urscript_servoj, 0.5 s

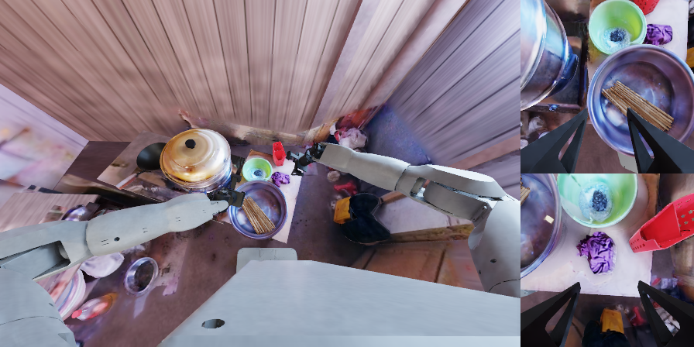R joints -58 -42 93 75 -32 -27 35, 608 -144 142, 11 39 -92, 97 -24 2, 88. L joints 37 62 -83 -121 94 23 -50, 408 178 206, 43 -13 -89, -27 -96 0, 60. Torso joints -123. Base. Head 0 62. Camera 161 59 905, 47 0 -88, 0 -100 0
servoj([-1.0122, -0.7254, 1.6187, 1.3132, -0.5648, -0.4660, 0.6162]) # right
rq_move(5) # right
servoj([0.6545, 1.0892, -1.4490, -2.1066, 1.6469, 0.4038, -0.8736]) # left
rq_move(86) # left
set_torso([-0.123])
set_base([0.000, 0.000, 0.0000])
set_head([0.0000, 1.0812])

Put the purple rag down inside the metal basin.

servoj([-0.9959, -0.6496, 1.5998, 1.2062, -0.4216, -0.3811, 0.7421]) # right
rq_move(0) # right
servoj([0.6054, 1.2027, -1.4758, -2.2171, 1.5932, 0.3375, -0.8736]) # left
rq_move(85) # left
set_head([0.0000, 1.0796])
